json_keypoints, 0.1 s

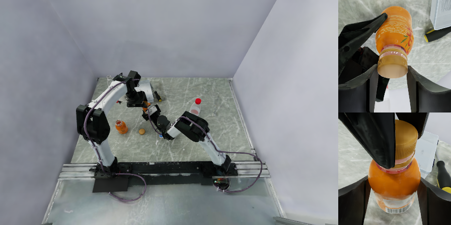R 387 125 75, 81 58 8, 55 -81 22, 62. L 376 137 145, 17 -12 -98, 99 3 17, 39. Camera -124 8 855, 52 -3 -85, -2 -100 2
{"right": {"points": [289.7, 56.2, 65.2, 364.7, 158.5, 66.1, 409.7, 92.5, 84.4]}, "left": {"points": [356.0, 151.4, 262.7, 405.1, 137.5, 150.2, 347.3, 135.8, 140.5]}}

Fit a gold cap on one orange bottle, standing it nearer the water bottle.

{"right": {"points": [288.6, 56.5, 65.9, 367.6, 152.7, 69.1, 403.9, 99.8, 83.7]}, "left": {"points": [354.1, 153.7, 259.2, 397.1, 137.0, 146.4, 355.0, 136.3, 138.5]}}
